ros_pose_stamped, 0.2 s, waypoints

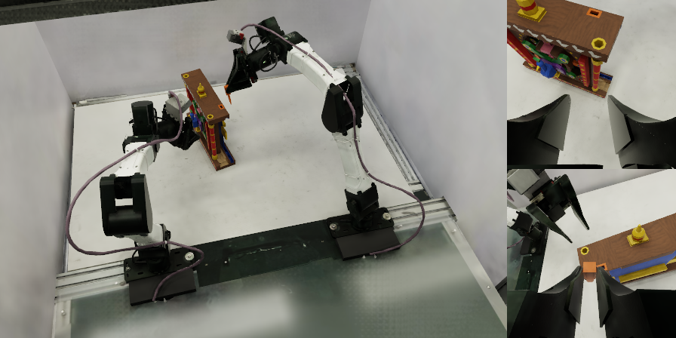R 390 16 302, -9 95 -29, 96 0 -30, 15. L 322 151 208, 54 -77 -34, -82 -58 0, 50. Camera -595 162 1148, 61 -14 -78, -22 -98 0
right_pose: {position: {x: 0.3896, y: 0.0159, z: 0.3020}, orientation: {x: -0.626, y: -0.501, z: -0.329, w: 0.499}}
right_gripper: {position: 0.0152}
left_pose: {position: {x: 0.3219, y: 0.1510, z: 0.2076}, orientation: {x: 0.728, y: -0.377, z: 0.510, w: 0.262}}
left_gripper: {position: 0.0501}

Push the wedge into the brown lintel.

right_pose: {position: {x: 0.3895, y: 0.0356, z: 0.3066}, orientation: {x: -0.482, y: -0.598, z: -0.404, w: 0.497}}
right_gripper: {position: 0.0000}
left_pose: {position: {x: 0.3219, y: 0.1510, z: 0.2075}, orientation: {x: 0.728, y: -0.377, z: 0.509, w: 0.262}}
